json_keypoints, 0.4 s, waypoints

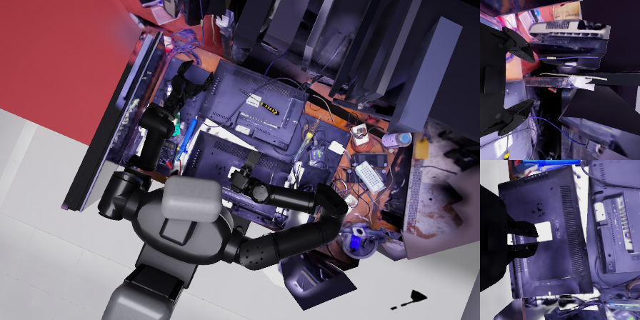R 195 -111 122, 0 0 -100, -12 -99 0, 13. L 590 226 210, 94 -14 -30, -15 -99 1, 92. Camera 222 -96 1462, 4 1 -100, 39 -92 0
{"right": {"points": [194.2, -111.7, 241.6, 196.6, -95.0, 121.7, 192.7, -127.4, 121.6]}, "left": {"points": [476.2, 243.0, 245.2, 581.3, 170.3, 210.3, 597.8, 281.4, 209.4]}}

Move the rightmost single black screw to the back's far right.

{"right": {"points": [183.7, -117.7, 241.5, 186.9, -101.6, 121.5, 180.3, -134.2, 121.5]}}
